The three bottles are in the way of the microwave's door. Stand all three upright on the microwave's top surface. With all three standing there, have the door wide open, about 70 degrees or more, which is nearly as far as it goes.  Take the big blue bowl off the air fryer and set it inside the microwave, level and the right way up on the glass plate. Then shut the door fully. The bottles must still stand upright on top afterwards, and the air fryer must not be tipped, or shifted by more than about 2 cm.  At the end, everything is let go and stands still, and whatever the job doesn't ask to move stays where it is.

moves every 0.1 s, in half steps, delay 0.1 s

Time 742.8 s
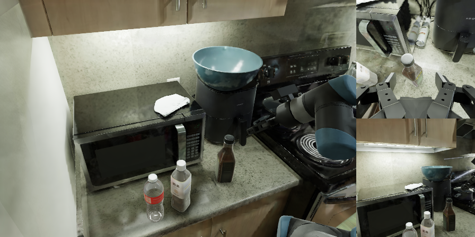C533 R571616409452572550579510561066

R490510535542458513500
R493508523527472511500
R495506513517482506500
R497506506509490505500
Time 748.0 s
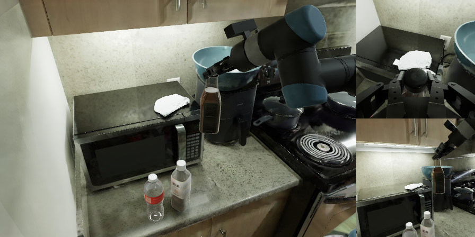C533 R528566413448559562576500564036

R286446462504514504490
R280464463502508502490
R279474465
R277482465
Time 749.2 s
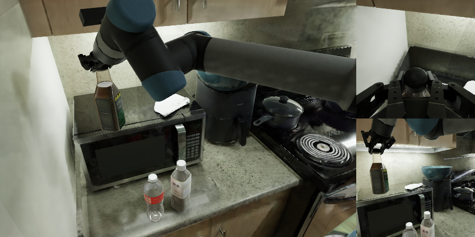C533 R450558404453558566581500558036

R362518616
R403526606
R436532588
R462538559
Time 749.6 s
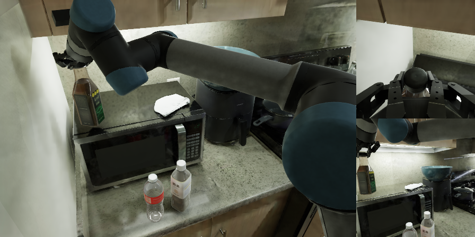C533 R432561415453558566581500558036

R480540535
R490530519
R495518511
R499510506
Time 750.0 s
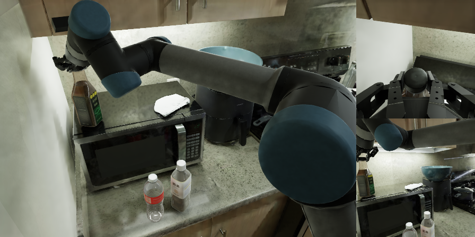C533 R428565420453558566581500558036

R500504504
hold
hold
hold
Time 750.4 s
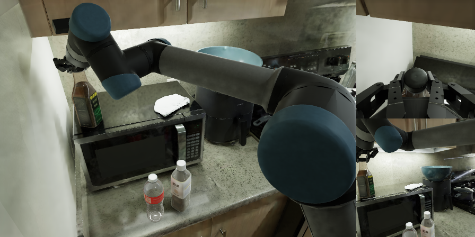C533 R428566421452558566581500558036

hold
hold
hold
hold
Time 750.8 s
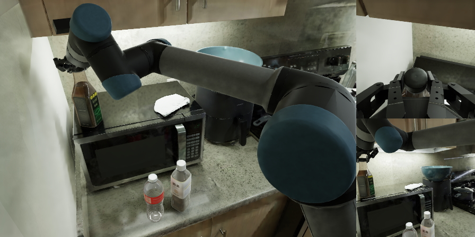C533 R428566421452558566581500559036

R502502500500500500530
R502502498500500500530
R502502498500500500530
R502502498500500500530
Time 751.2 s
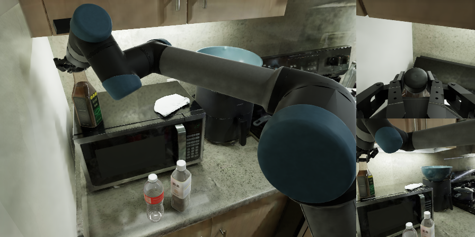C533 R428566421452557566581500559040

R517482476500500500522
R533462452500500500507
R552458408
R567462367
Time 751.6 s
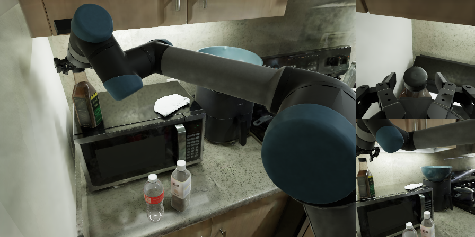C533 R430565419452558566581500559066

R578486336
R584506319
R597542328
R607570343500498502500
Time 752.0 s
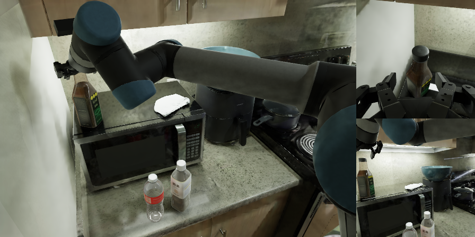C533 R438564402452558566581500559066

R618600372
R627624397500494502500
R631638417500494502500
R633648430502494502500
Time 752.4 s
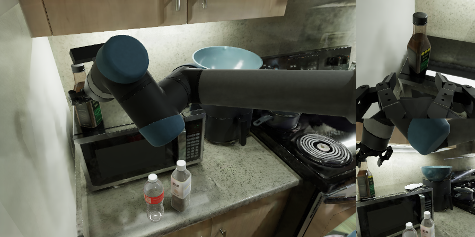C533 R452575386452558566580500559066

R634652436502494502500
R634654440502494502500
R636656442500494502500
R636656442500492500500
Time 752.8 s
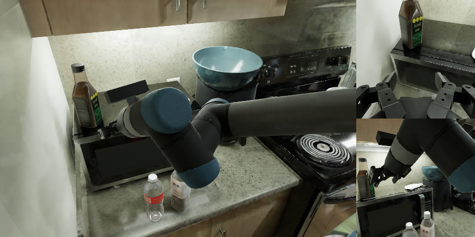C533 R468594378450558565579500561066

R635654444500492500500
R631652445500492500500
R611630453500494502500
R594608461
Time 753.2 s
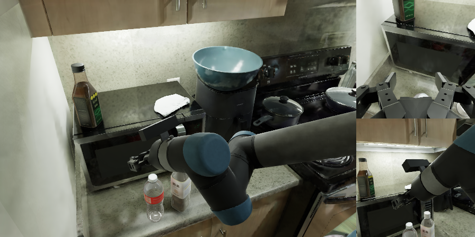C533 R484614371448558563577500564066

R565572472
R540542483
R521520490
R509506495
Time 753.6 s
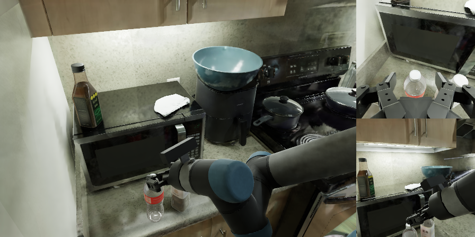C533 R493624368447558562576500565066

hold
R500496500
R498496500
R498496500
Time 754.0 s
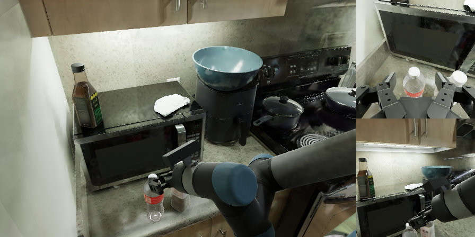C533 R494625367447557562576500565066

R498496500
R498496500
hold
hold
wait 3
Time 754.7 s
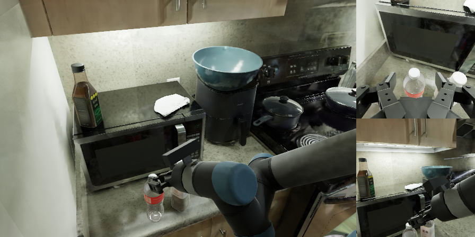C533 R494625367447557562576500565066

hold
R487522512500500500486
R474540523500500498486
R464556534500500498486
R458566541
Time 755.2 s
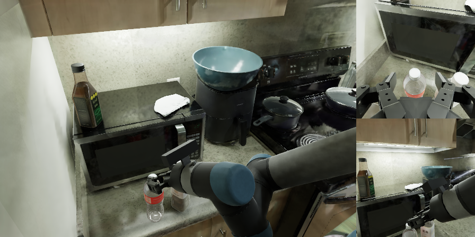C533 R493626368447557562576500565059

R461564543
R464558540
R468552538
R472546535
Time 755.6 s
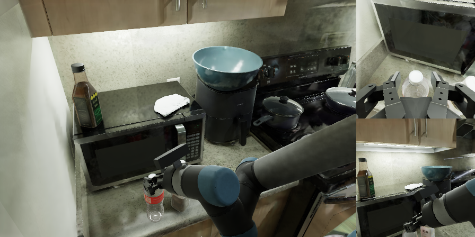C533 R488633373447558562576500565052

R479534527500500500460
R486524518500500500460
R493514511500500500460
R497510506500500500460
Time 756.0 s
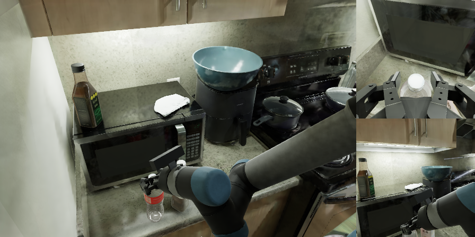C533 R485637376447558562576500565044

R498506504500500500464
R500506502500500500474
R502504500500500500474
R502504500500500498474
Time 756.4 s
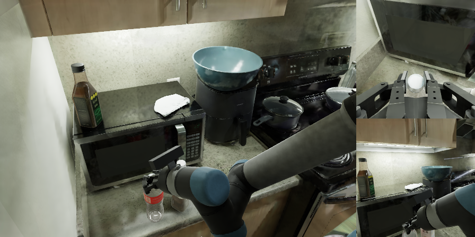C533 R484638377447557562576500565026

R502504498
R502506498
R502506498
R502506498
R504504498
R504504498
R504504498
R504504498
R504504498
R501474490
R498442484
R487394473
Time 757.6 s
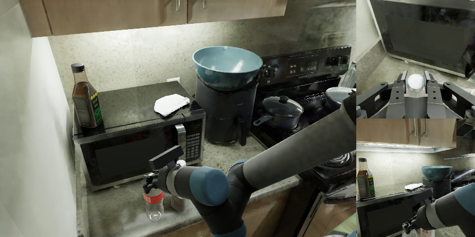C533 R484637377447557563576500565026

R478352464
R475320471500504500490
R476300481
R477288491500506502490
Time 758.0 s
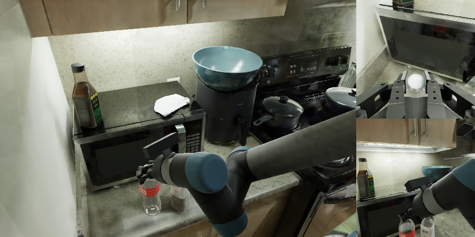C533 R482623374448558562576499565026

R480282498500508502490
R480280502500508502490
R480278502500508502490
R479278508500508502490
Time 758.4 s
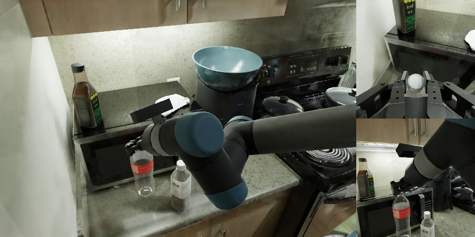C533 R478598374449558564578500562026

R477280513500508500490
R467302546500508500490
R457322577500508500490
R445370619
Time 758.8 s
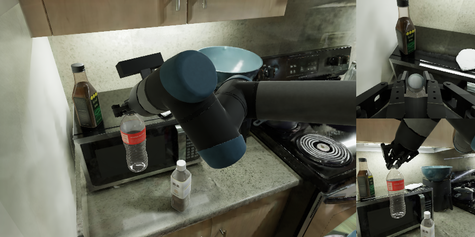C533 R474573377451558565580500560026

R435410650
R427448673
R422472684
R417492691
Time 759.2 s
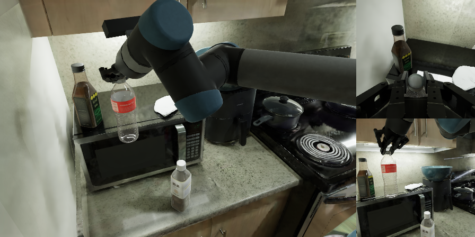C533 R467560393453558567581500558026

R415504691
R416512681
R419518670
R438526630
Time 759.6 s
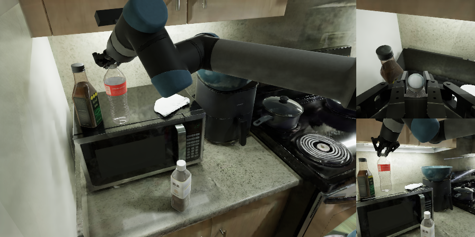C533 R456560416453558567581500558026

R454534594
R474540555
R485542530
R494532515
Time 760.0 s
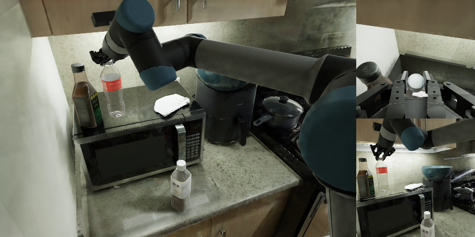C533 R450564429453558567581500558026

R497522506
R500514502
R500508498
R502506498
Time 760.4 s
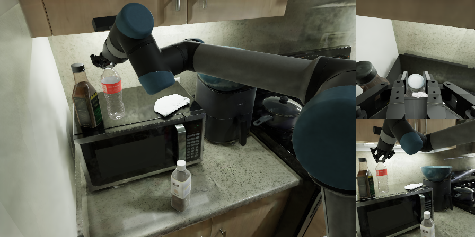C533 R449567431453557567581500558026

R502504498
R502504498
hold
hold
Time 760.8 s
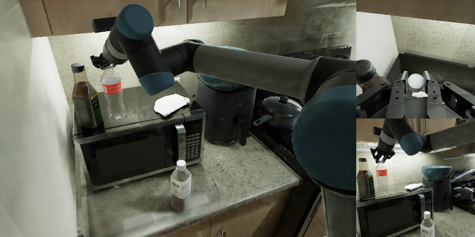C533 R449568431453558567581500558026

hold
hold
R502498498500500500540
R502498498500500500540
R502498498500500500540
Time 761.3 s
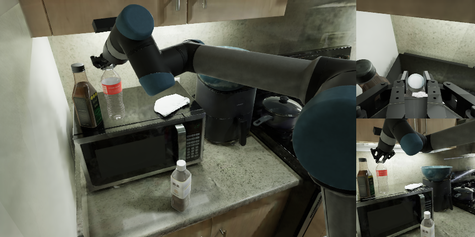C533 R449568431453558567581500558026

R502498498500500500540
R515480476500500500530
R531460454500500500514
R550458408
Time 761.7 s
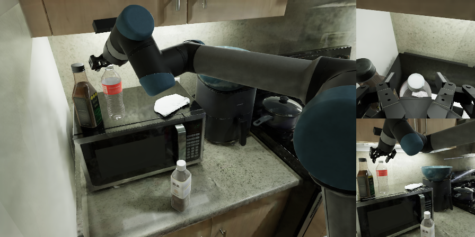C533 R450568430453558567581500558066

R566460370
R576482340
R582502323
R593536328500498502500
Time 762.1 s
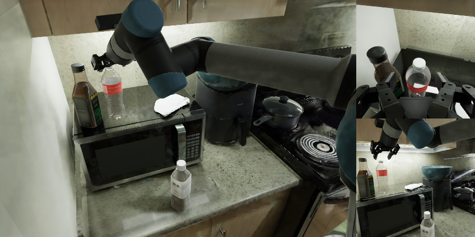C533 R457564417453558566581500558066

R604562339
R616594370502496502500
R625616397502494502500
R632634420502494502500
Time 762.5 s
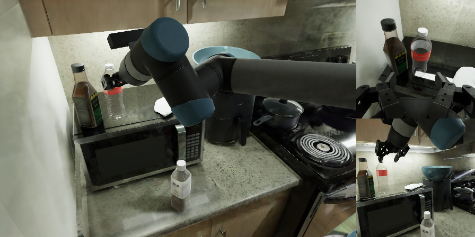C533 R469571398452558566581500559066

R634644436500494502500
R637650444500494502500
R637652448500494502500
R637654450500492502500
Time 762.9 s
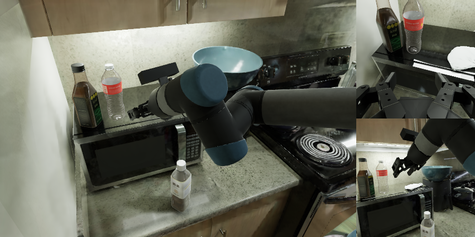C533 R484588389450558565579500561066

R637654452502492500500
R636652454502492500500
R634650455502494500500
R614628461
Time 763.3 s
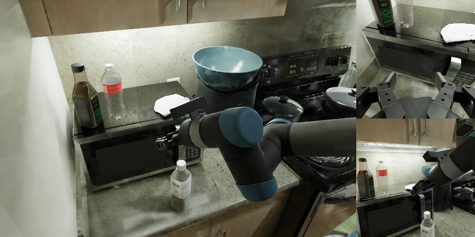C533 R501607383449558563577500563066

R595606467500496502500
R564570477
R539542486
R521520494
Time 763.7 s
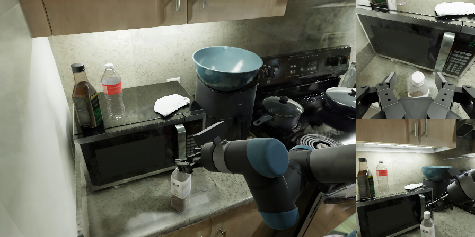C533 R513621379447558562576500565066

R510508497
R504500500
hold
hold
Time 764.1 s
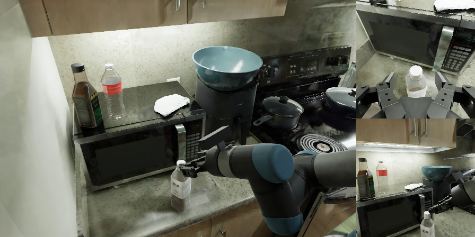C533 R515623378447558562576500565066

hold
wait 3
R489520513500500500489
R479540527500500500489
R470554538500500500489
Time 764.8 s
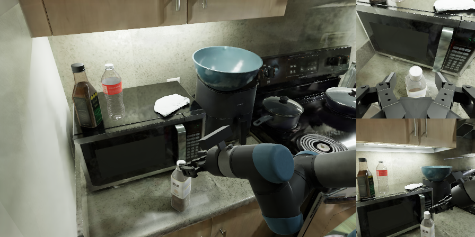C533 R515624379447557562576500565066

R465564544
R465562542
R466556540
R470550536
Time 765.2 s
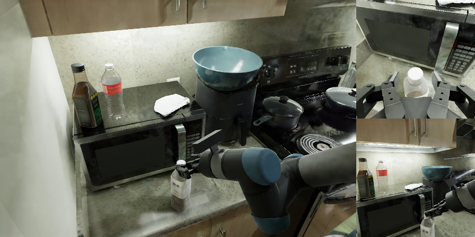C533 R511630383447557562576500565055

R472544533
R479532525500500500460
R486522516500500500460
R491512509500500500460
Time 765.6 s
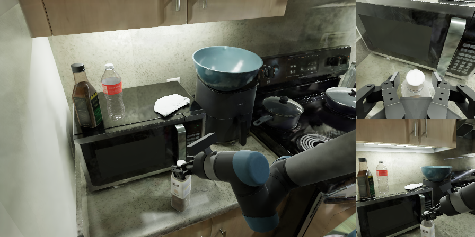C533 R508635387447557562576500565055

R494508505
R496504502500500498461
R498504502500500498471
R500504500500500498471
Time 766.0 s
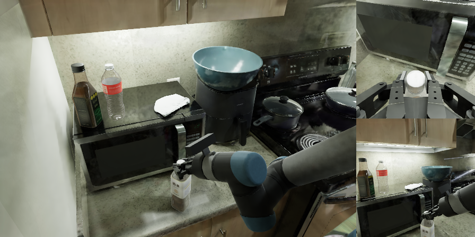C533 R507636388447557562576500565029

R500504500500500500471
hold
hold
hold
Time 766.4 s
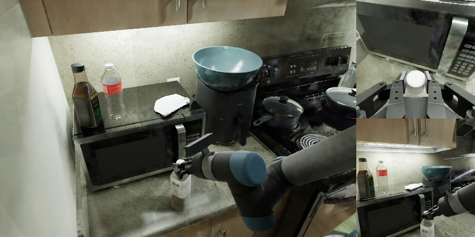C533 R507636388447557563576500565029

R502504498
R502504498
R502504498
R502504498
R502504498
R502504498
R503472494
R505442487
R504392481
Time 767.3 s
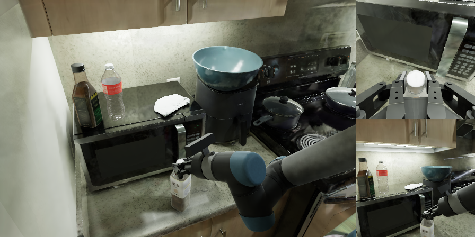C533 R507635388447557563576500565029

R501350478
R490320481500502500490
R480302486500504500490
R471292489500506500490
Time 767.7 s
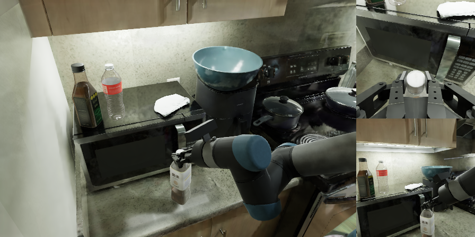C533 R506621386447558562576500565029

R467288494500508502490
R463286494500508502490
R463284496502508502490
R462284498502508502490
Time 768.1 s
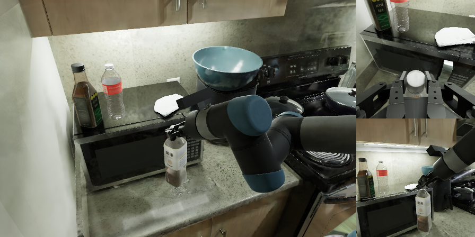C533 R502597386449558563578500563029

R460284501502508502490
R451300530500508502490
R442316557500508502490
R431360600500506502490
